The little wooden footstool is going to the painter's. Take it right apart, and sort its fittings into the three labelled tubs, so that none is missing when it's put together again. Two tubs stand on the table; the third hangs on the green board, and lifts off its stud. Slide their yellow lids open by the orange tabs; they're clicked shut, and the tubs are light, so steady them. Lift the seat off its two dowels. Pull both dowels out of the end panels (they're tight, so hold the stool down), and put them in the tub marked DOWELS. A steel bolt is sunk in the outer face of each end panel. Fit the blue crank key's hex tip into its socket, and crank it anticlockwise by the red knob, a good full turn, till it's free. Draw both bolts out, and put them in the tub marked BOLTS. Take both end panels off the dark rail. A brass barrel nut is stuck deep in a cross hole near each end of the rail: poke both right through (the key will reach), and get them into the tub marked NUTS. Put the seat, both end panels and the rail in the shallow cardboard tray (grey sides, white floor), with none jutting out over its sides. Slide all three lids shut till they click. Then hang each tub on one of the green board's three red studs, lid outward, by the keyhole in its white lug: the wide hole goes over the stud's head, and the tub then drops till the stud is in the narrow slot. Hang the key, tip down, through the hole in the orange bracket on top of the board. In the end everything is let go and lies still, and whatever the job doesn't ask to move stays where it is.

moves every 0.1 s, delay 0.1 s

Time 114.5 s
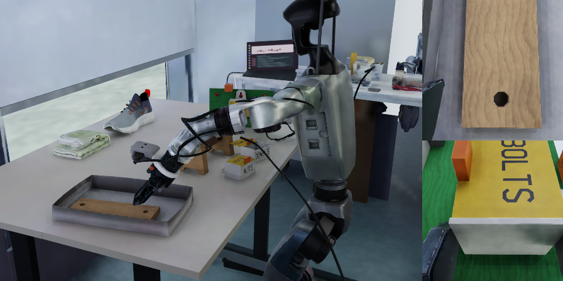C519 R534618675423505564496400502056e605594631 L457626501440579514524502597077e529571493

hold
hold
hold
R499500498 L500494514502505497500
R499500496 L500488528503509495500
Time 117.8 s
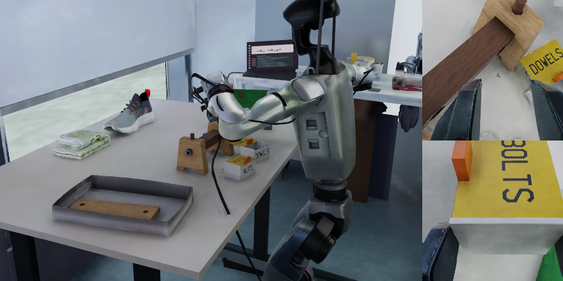C519 R541620643420558511464437569056e620580627 L505603589501565576596478518026e513582513

R505504492486492499490 L534503527503513505500
R505504492486492499490 L534505527503513505500
R504504492486493500490 L533505527503513506500
R504504492486493499490 L533507526503513506500
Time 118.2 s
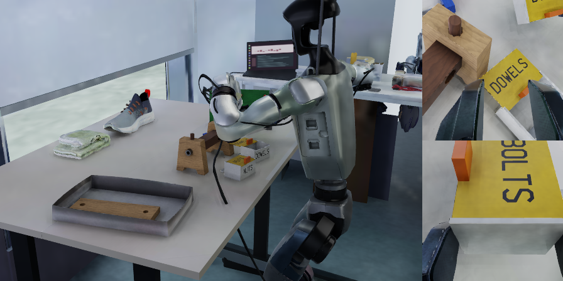C519 R542622640421561494455448573056e620580627 L517604600511562577598482501024e511586522

R505506491486492498490 L533510525503512506500
R506506491486492498490 L533511525503512507500
R506506492486492498490 L533512525503512507500
R506507492486492498490 L533513524503511508500
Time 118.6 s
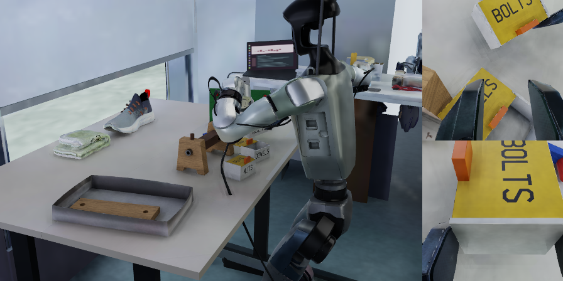C519 R544624638424561478446460574056e618581628 L529607609518560578598487486024e511590532

R505507492486493498490 L532515523504511507500
R506508492486492498490 L532517522504510507500
R506507492486492497490 L530517521504509507500
R505507493488493497490 L529517518503509507500
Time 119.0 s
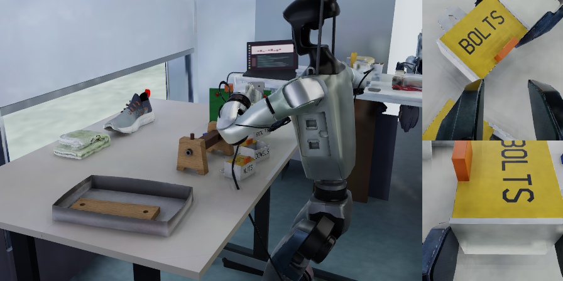C519 R545626635429559462437472572056e615584630 L540612617523558578597496475024e514594540

R505505494490496498490 L521513512502507505500
R505507493488493497490 L512507506501504503500
R505509491485490496490 L507501502501503501500
R504512491483488495490 L507498501
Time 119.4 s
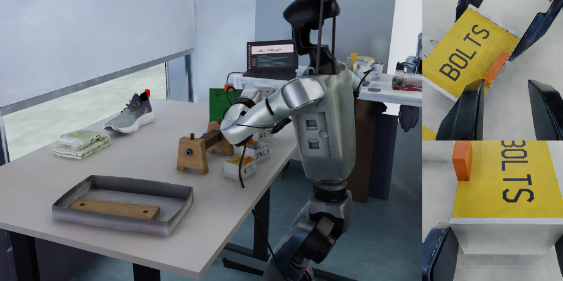C519 R546628633436556448430482569056e611588631 L545616621524559577595501470024e516596544

R507514491484488493490 L507498501
R506510493488492495490 L506498501
R505509496493496497490 L506498501
R503509497496499499490 L505497500
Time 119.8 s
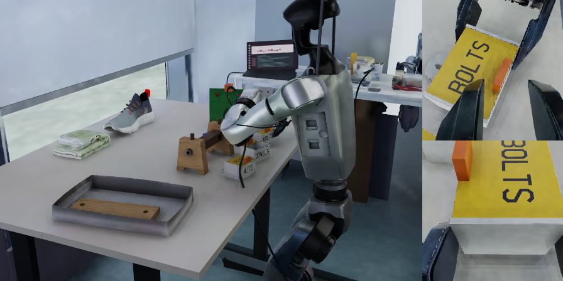C519 R547631631446551433421496561056e604593632 L545616621525558577595500469024e516596544

R500508498 L504498500
R500508498e495499502 L503499500
R500508498e495497503
R500507498
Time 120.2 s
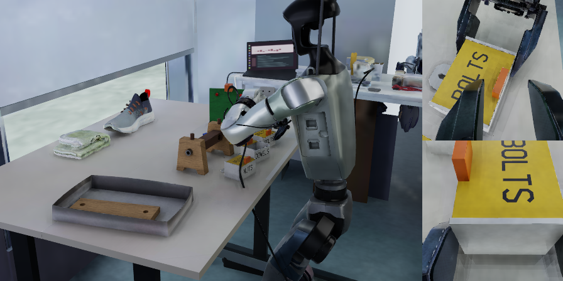C519 R548634631448551432420498560056e602594632 L546616621526558577595501468024e516596545

R500504498
R500503499
R500502498
R500502498
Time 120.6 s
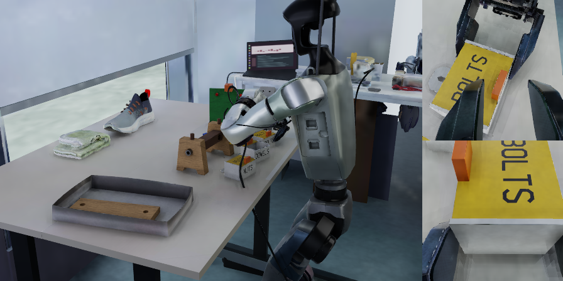C519 R548635631447551432420497560056e601594632 L547616621526558577595501468024e516596545

R500502498
R501502498
R501501499
hold
R501501499
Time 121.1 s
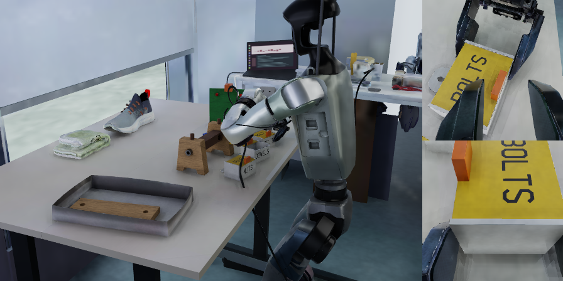C519 R548635631447550432420498560056e601594632 L547616621526558577595501467024e516596545

hold
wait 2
L500511510501500501500
L501523519502500502500
L499522518
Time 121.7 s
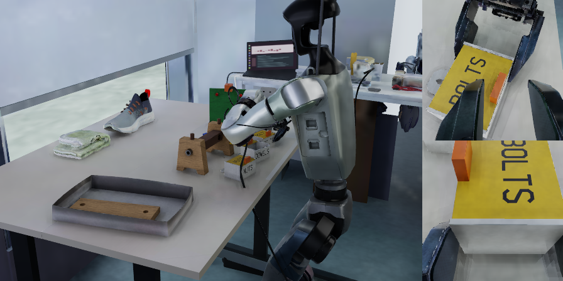C519 R548635631446550432421498561056e601594632 L547618623526557578594502467024e517596545

L497520509
L497517502
L493512505
L487506510
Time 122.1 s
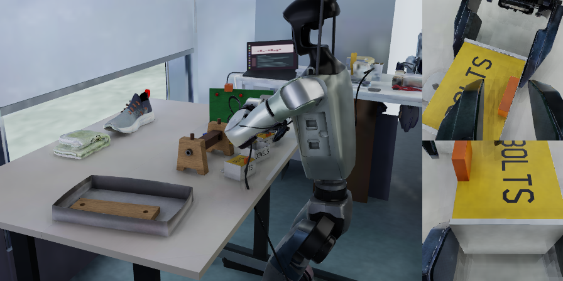C519 R548635631446550432421498561056e601594632 L547624626525557578594503467024e519598547

L482502514
L480500515
L486500509
L487500508
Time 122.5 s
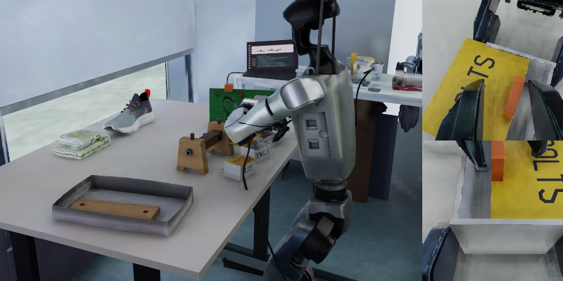C519 R548635631446550432421498561056e601594632 L542625630526557578594503466024e518596549

L487499509
L486499510
L490499506500499501500
L491498505
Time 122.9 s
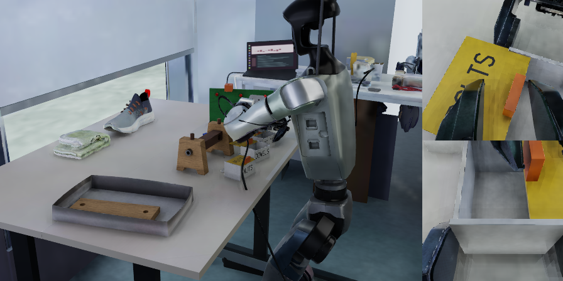C519 R548635631446550432421498561056e601594632 L539625633526557578594503467024e518595551

L492498505
L491499506
L490499507
L490498507
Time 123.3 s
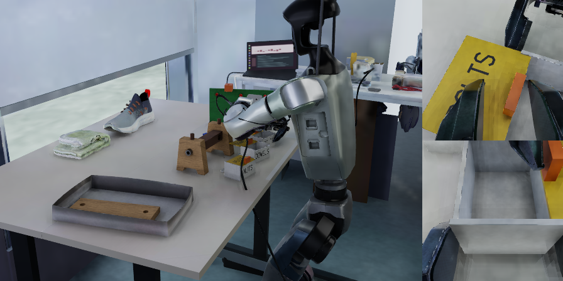C519 R548635631446550432421498561056e601594632 L537625634525558577594503466024e518594552

L490498506
L490498504
L491498503
L491498502501498502500
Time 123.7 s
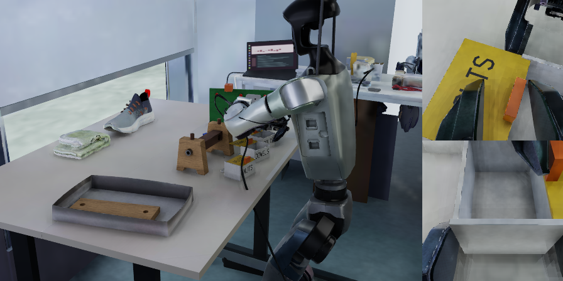C519 R547635631446549432421498561056e601594632 L537626636528558577593501465024e519594553

L491498502501498502500
L491497502501497502500
R501501499 L492498502501497501500
R502501499 L493498502
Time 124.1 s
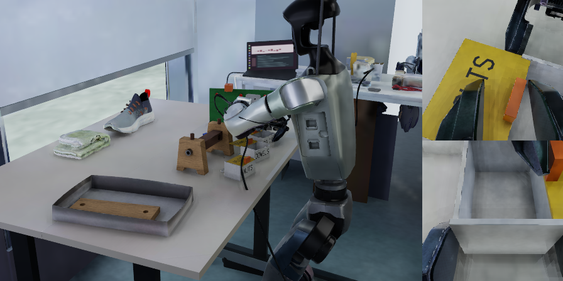C519 R547635631445549432421498562056e601594632 L537625636528558577593502464024e519593553

R502501499 L493498501
R502501499 L494498501
R502501499 L495498501
R503500499 L495499501
R503500499 L496498501
R502500499 L496498501
R503501499 L497498501
R503501499 L497498501
R503500499 L497498501
R503500499 L496498501
R503501499 L496499501
R503501499 L497499501
R503501499 L497498501
R503501499 L497498501
R503500499 L502497497
R503500499 L508495492
R503501499500499499524 L507496493
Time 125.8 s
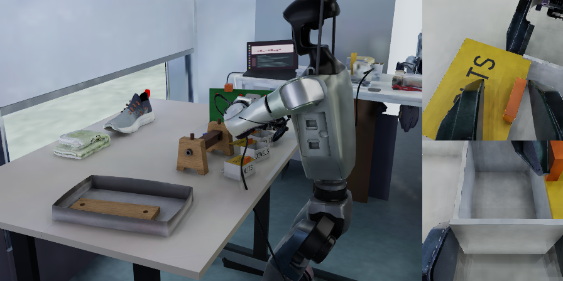C519 R547635631445549432421497562056e601594632 L536625635526558577594503466024e518593553

R502501500500500499524 L506497495
R500500502500501500520 L506500497
R495497504 L515503496498505497500
R494496504501502502500 L516503497498506497500
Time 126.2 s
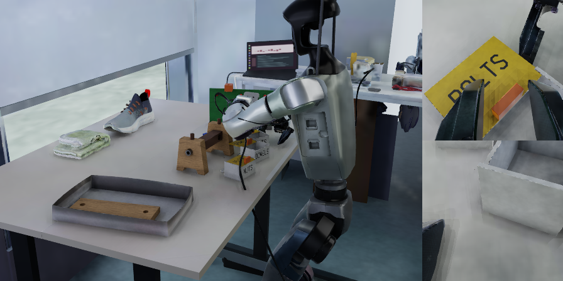C519 R549636629449550430420501559079e602594632 L533623635520557580596507471024e517594551

R494496503 L516504497498506497500
R496497501 L514504497498505497500
R504496508 L508495496499503498500
R509496514 L505488495
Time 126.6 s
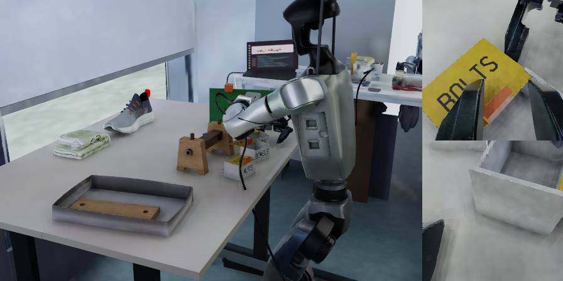C519 R548636630447550431420499560079e601594632 L536623634523557579595505468024e518593551

R509496514 L503487496
R512491517 L499479494
R517485519 L496472490
R513488515 L497478492
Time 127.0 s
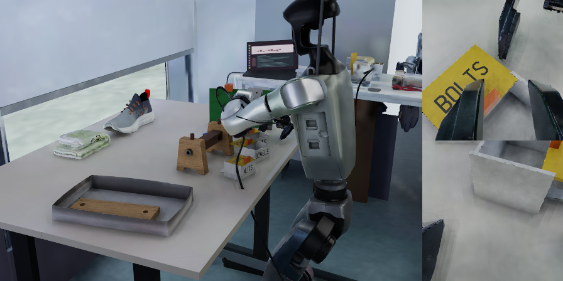C519 R552633636447550432420498560079e600593633 L537618632525558578594504466024e516592551

R508496506 L500489496
R504504498 L500497500
R504503500 L500498500
R503502501
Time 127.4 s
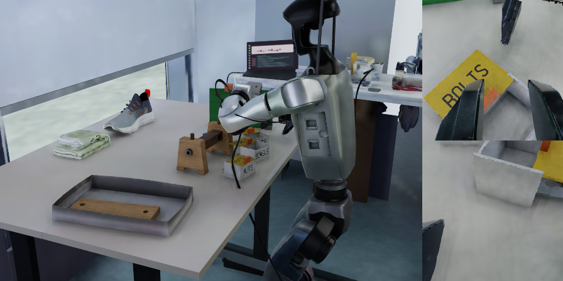C519 R554631638447549431420498560079e599588635 L536614631526558578594504466024e515590550

R502501502 L499498501
hold
Re503502498
Re504503498
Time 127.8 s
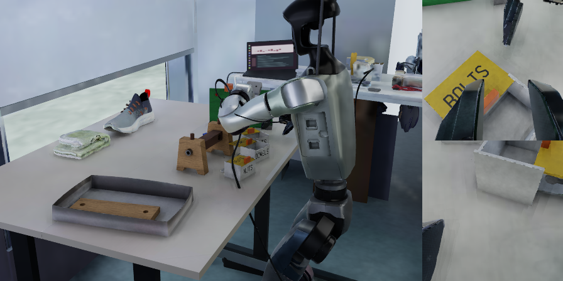C519 R554631638447549431420498560079e598588636 L536614631525557578594504466024e515590550

Re504503498
Re504503498
R502495497498502504500 L498497485499499499500
R505491493496503508500 L496494471499499498500
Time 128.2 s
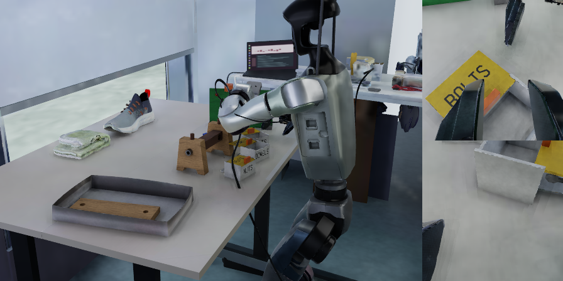C519 R555631638447549431421499561079e599588636 L536614630525557578594504467024e514590548

R506488490494504511500 L497491461499499497500
R500489493496503510500 L502493474
R499489492496502510500 L500495473500502497508
R499488489494501510500 L496497468500503497508
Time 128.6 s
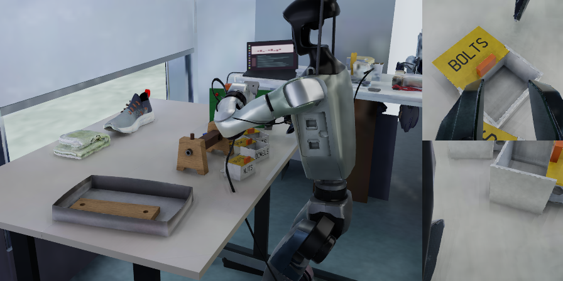C519 R557628636440540431423495564079e603587634 L533611620525558578595501469026e512590539

R501487486492501511500 L492497461501503497505
R499490490495500508500 L500495475502504497500
R494491485495498507478 L497498476502505498515
R489491479494496506478 L493500471503506497515
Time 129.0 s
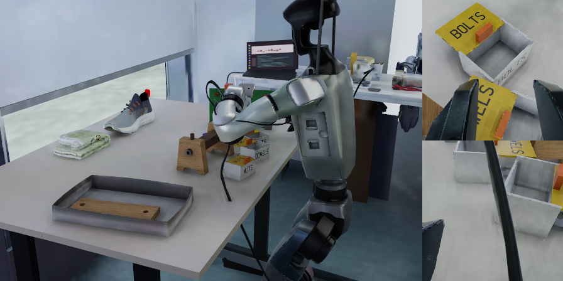C519 R557625632436529429424491565075e606588633 L531611608529557577594497466035e511588527

R487491473493495506488 L485503463503505498508
R492496479495495503500 L492500477504505499500
R490498476497495501485 L491500478504506500515
R485498472497495499485 L487503473504507499515
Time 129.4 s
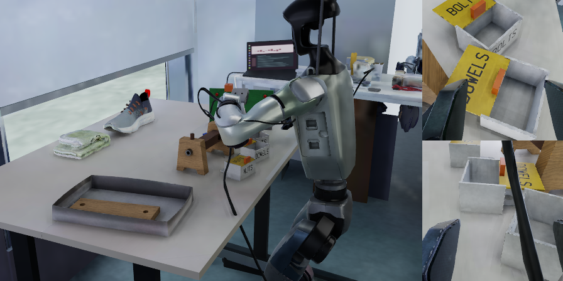C519 R553622626437520425423490562058e606588633 L527611599534554577593495463045e513587516

R482497464497493499492 L480508465503507500508
R488499474498494499500 L487504477503506500500
R488500473499495498489 L487505477503506501514
R485500471499496498489 L485509471502506500514
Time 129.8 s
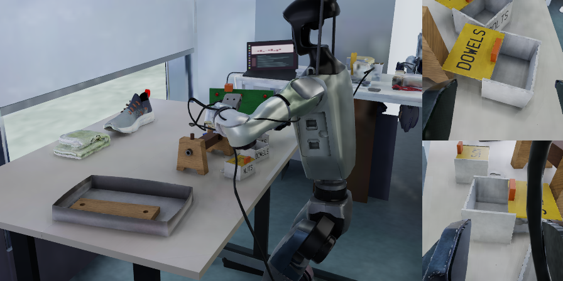C519 R546620616441518421419492559042e604587634 L522612589542550576589495454063e517585507

R482499463500494497494 L480513463502506501508
R488500473500496498500 L486508475502505501500
R489500472500497497490 L487509474501505502500
R487499469500498497490 L487512469500506502500
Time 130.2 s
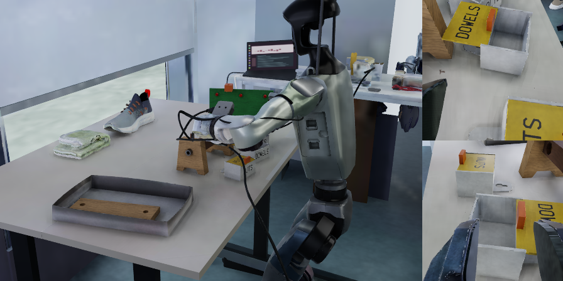C519 R541620608445519419417493555034e603586635 L518615580547548575586496449073e520584503

R484498462501496497495 L485516461499506502500
R490499472501497498500 L488511472499504502500
R491500470501498497500 L491512471499503503500
R490499467502499497500 L493515466498504504500
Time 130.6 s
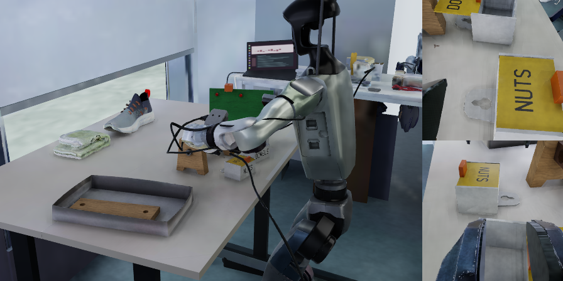C519 R536619598446522419416496555025e600587636 L513619569551548571582499442073e521585502

R487497460502498497500 L492519459497504506500
R493498470502499498500 L494513470497503505500
R494498469502500497500 L497507483498501503500
R493498465503501497500 L500503493
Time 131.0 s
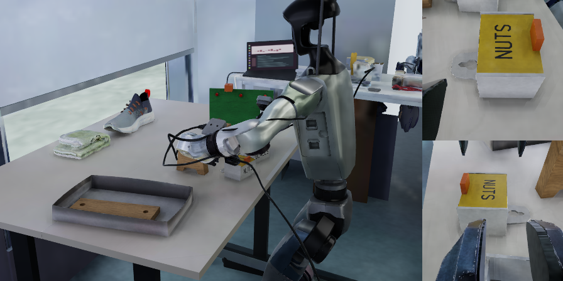C519 R532618588446526420417499555025e597588636 L512623559552551569579502439073e523586500

R492496460503500497500 L500504495
R497498470503500498500 L500504495
R499499475503500498500 L500504495
R500498477503501499500 L501503496
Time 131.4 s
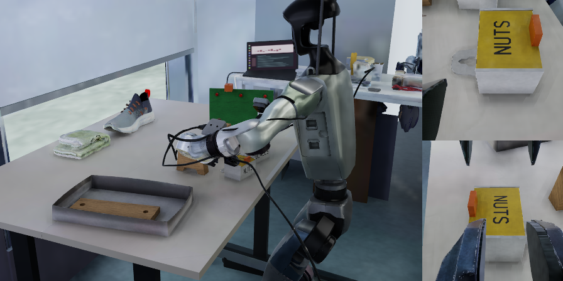C519 R529618578446531422418501557025e592591636 L511623558552551569579503439073e523586500

R500496476 L501502498e498494500
R501496480502500500500 Le497493500
R500496483502500500500
R501496485
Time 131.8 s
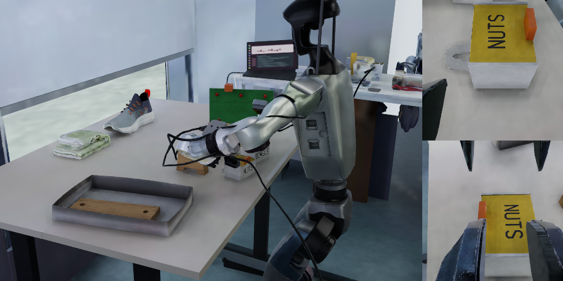C519 R528618572445535424419500559025e589593635 L512624557552553567578501438073e522584500

R501496486500500500500
R501495486
R501494486500500500500
R501495487
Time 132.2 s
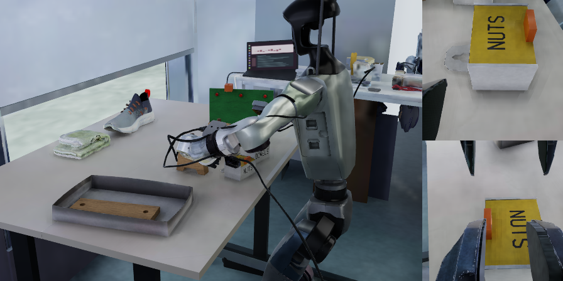C519 R528618569444537426420500560025e587594634 L512624558552552568579501438073e522584500

R502495489
R502495492
R502494494
R502494494499498502500
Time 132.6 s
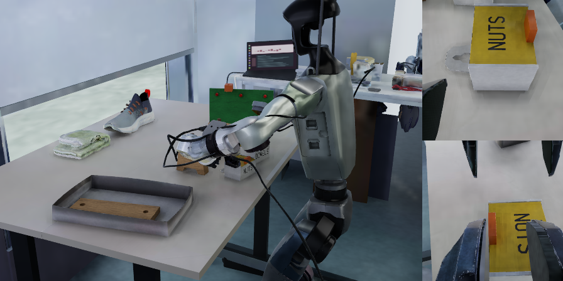C519 R528618568444539427421501561025e585595633 L512624558552552568579501438073e522584500

R502494494499498502500
R502494494
R501496496
R500498498
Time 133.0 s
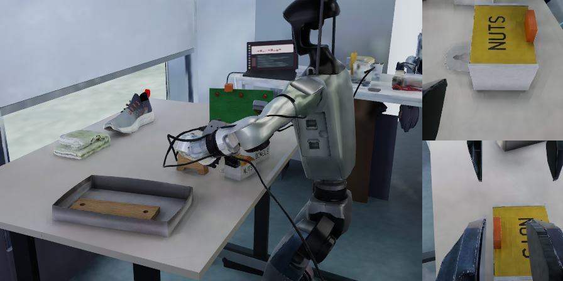C519 R528617567445538426420501560025e585595633 L512624558552552568579501438073e522584500

hold
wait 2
R496510490 L503507504
R492522481500499501500 L506514508499499499500
R493523485 L506514507
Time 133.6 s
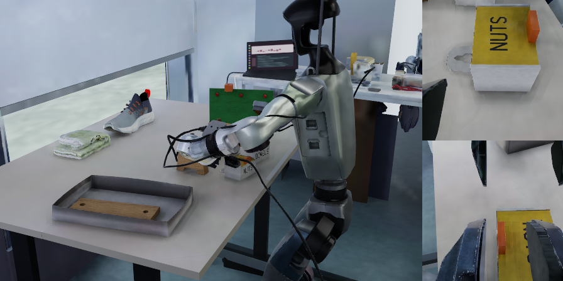C519 R528618564445536424419501559025e584597632 L512624559552552568579502439073e522585500

R497522497 L509518508
R500519501 L510521510
R500512500 L513522513
R501506500 L513521513
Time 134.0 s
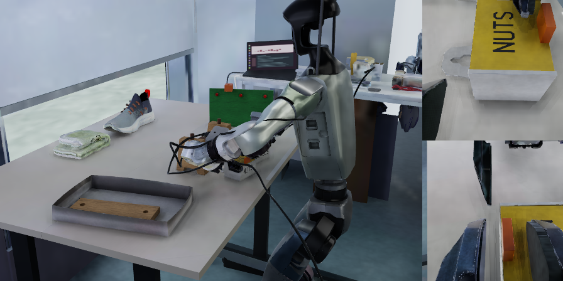C519 R526625561445537425419500559025e582601629 L514630562551551569580501440073e522588502

R501502500 L510515508
R501502499 L507508503
R501502500 L504504500500501500460
R501502500 L504503500500501500460
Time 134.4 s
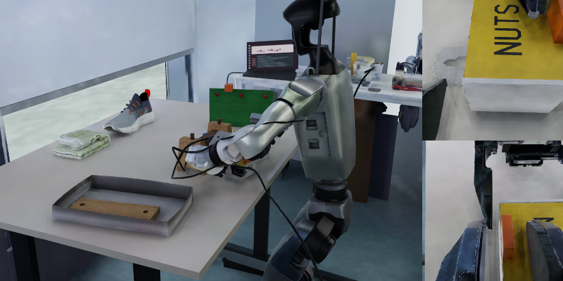C519 R526626561445537425419500559025e582602628 L516634565551552568580501440066e522590503

L504503500500501500460
L503503500499501500460
L503502500499501499460
L503502500499501499460
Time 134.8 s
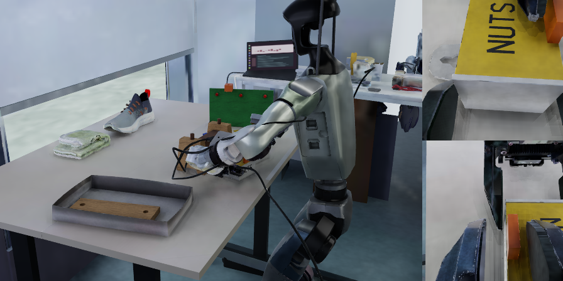C519 R526626561445537425419500559025e582602628 L517634565551552569580502440056e522590503

R494500505 L502502499
R488500509 L502502499
R482499513 L502502499
R480498514
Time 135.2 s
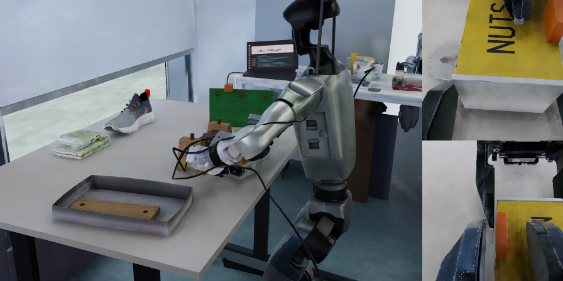C519 R524627563446538425419499558025e582601629 L517634565551552569580501439056e522591503

R486498510
R487497509
R488497508
R486497509
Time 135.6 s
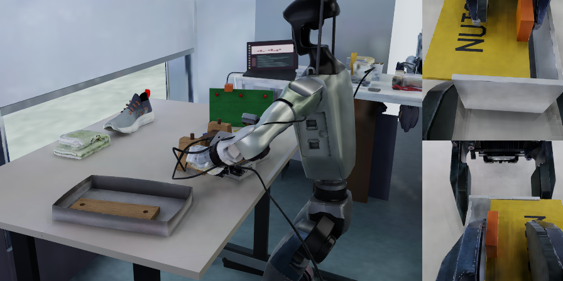C519 R520627567446538425419499558025e580600629 L517634565551552569580501439056e522591503

R490496506
R491496505
R491496505
R489496506
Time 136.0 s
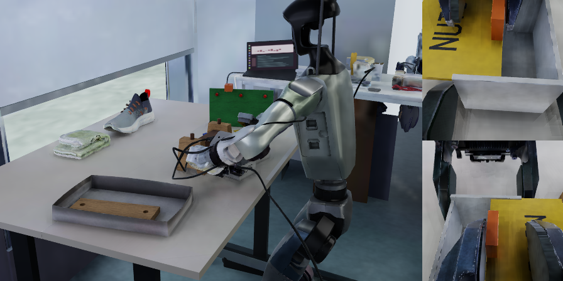C519 R517627569446538425419499558025e579600629 L517634565551552569580501439056e522591503

R489495506 L501501499
R489495506
R491495505
R494495503
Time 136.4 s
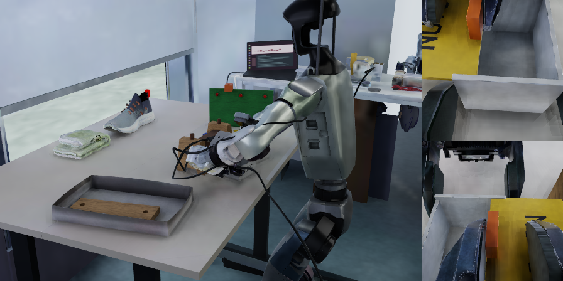C519 R515627570446538425419499558025e578600629 L517634565551552569580501439056e522591503

R496495501
R496495501
R496495501
R496495501
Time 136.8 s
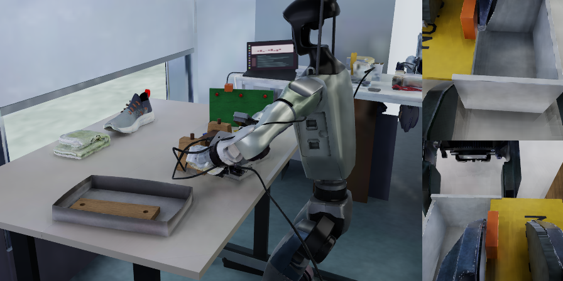C519 R515627571446538425419499558025e577600629 L517634565551552569580501439056e522591503

R497496501
R498497500
R498498500
R498499501
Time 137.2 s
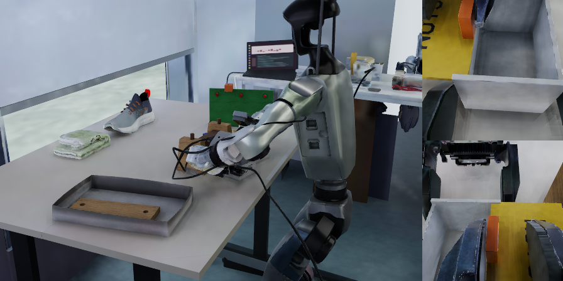C519 R514627571446537425419500558025e577599629 L517634565551552569580501439056e522591503

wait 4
R505498497
R510495492
R510496492 L501501499500500500524
R510501494 L501501499500500500524
